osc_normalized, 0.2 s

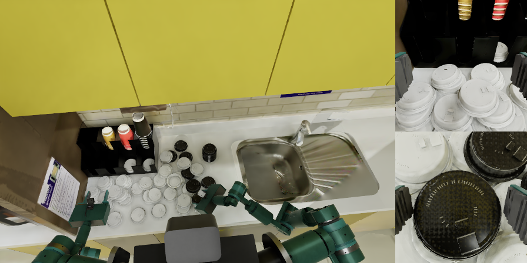R 328 -34 64, 38 43 -82, 77 -63 3, 74. L 361 461 168, 94 -3 -35, -3 -100 0, 80. Camera -96 -13 1300, 57 -3 -82, -9 -100 -2

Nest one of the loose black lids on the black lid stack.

[0.002, -0.002, 0.077, -0.004, -0.001, 0.002, -0.78, 0.000, 0.000, 0.000, 0.000, 0.000, 0.000, -1.00]
